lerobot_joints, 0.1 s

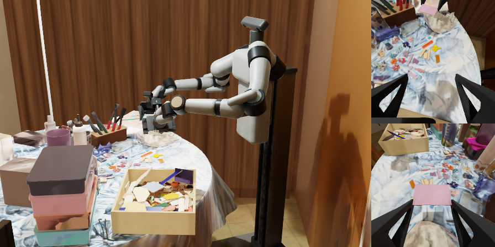R joints 29 60 33 -124 32 19 -64, 421 -276 154, 42 73 -54, 86 -51 -2, 68. L joints -41 43 -47 -106 19 22 -61, 446 9 203, -9 -71 -69, -99 11 1, 89. Camera 880 1658 856, -30 -89 -34, -95 32 0
{"right_j1.pos": 28.6, "right_j2.pos": 60.0, "right_j3.pos": 33.4, "right_j4.pos": -123.5, "right_j5.pos": 32.3, "right_j6.pos": 19.4, "right_j7.pos": -63.7, "right_grip.pos": 75, "left_j1.pos": -41.2, "left_j2.pos": 43.5, "left_j3.pos": -47.0, "left_j4.pos": -106.0, "left_j5.pos": 18.7, "left_j6.pos": 21.7, "left_j7.pos": -61.3, "left_grip.pos": 99}

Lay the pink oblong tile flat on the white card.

{"right_j1.pos": 37.6, "right_j2.pos": 56.3, "right_j3.pos": 45.9, "right_j4.pos": -124.5, "right_j5.pos": 34.3, "right_j6.pos": 25.3, "right_j7.pos": -60.6, "right_grip.pos": 68, "left_j1.pos": -41.2, "left_j2.pos": 44.5, "left_j3.pos": -46.3, "left_j4.pos": -106.7, "left_j5.pos": 19.5, "left_j6.pos": 20.8, "left_j7.pos": -61.3, "left_grip.pos": 100}
